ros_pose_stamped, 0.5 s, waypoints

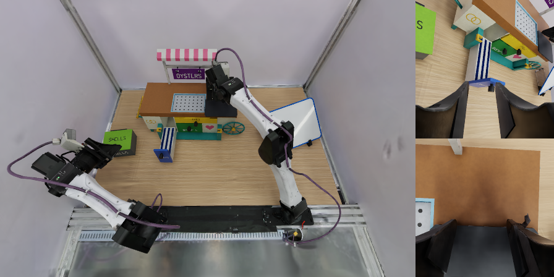R 511 -35 194, 76 -1 -65, 0 -100 2, 69. L 212 374 246, 92 -22 -34, 7 -74 67, 34. Camera -116 13 863, 51 2 -86, -1 -100 -2
right_pose: {position: {x: 0.5111, y: -0.0353, z: 0.1943}, orientation: {x: 0.908, y: 0.003, z: 0.420, w: 0.008}}
right_gripper: {position: 0.0690}
left_pose: {position: {x: 0.2123, y: 0.3736, z: 0.2456}, orientation: {x: 0.786, y: 0.225, z: 0.503, w: 0.281}}
left_gripper: {position: 0.0341}

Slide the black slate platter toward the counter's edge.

right_pose: {position: {x: 0.5178, y: -0.0387, z: 0.1876}, orientation: {x: 0.905, y: -0.008, z: 0.426, w: 0.012}}
right_gripper: {position: 0.0699}
left_pose: {position: {x: 0.2123, y: 0.3738, z: 0.2451}, orientation: {x: 0.785, y: 0.224, z: 0.505, w: 0.279}}
left_gripper: {position: 0.0335}
